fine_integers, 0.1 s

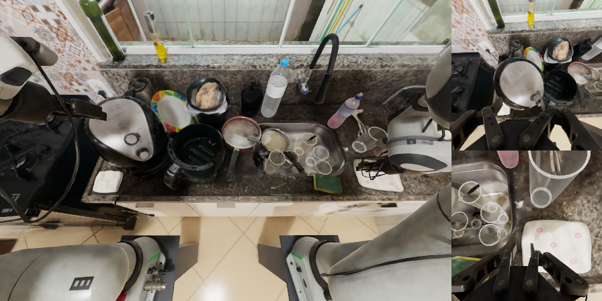R 340 -628 46, 25 -3 -97, -12 -99 0, 37. L 347 361 398, 49 -1 -87, -3 -100 0, 88. Camera 67 0 716, 49 0 -87, 0 -100 0
34046,-62799,4622,30976,-1805,3967,3658,34700,36086,39773,30331,-468,7881,8780

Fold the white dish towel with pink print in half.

34153,-62904,4615,30991,-1780,4048,3720,34701,36086,39774,30331,-468,7882,8780
